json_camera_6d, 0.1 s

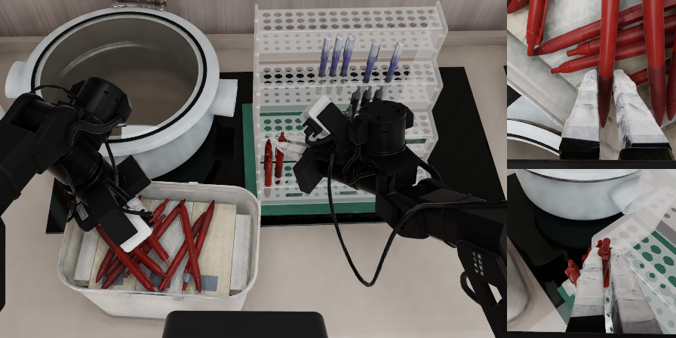R 43 -41 832, -74 -29 60, 61 -68 42, 8. L -166 67 786, 30 48 82, -78 62 -7, 15. Camera 854, 2 -52 -86
{"right": {"position": [0.043, -0.041, 0.832], "rotation": [-0.285, -0.675, -0.681, 0.608, -0.677, 0.416], "gripper": 0.008}, "left": {"position": [-0.166, 0.067, 0.786], "rotation": [0.541, 0.624, -0.564, -0.784, 0.616, -0.070], "gripper": 0.015}}

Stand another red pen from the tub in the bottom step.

{"right": {"position": [0.044, -0.040, 0.835], "rotation": [-0.286, -0.676, -0.679, 0.608, -0.676, 0.417], "gripper": 0.021}, "left": {"position": [-0.165, 0.067, 0.785], "rotation": [0.540, 0.629, -0.559, -0.785, 0.616, -0.066], "gripper": 0.000}}
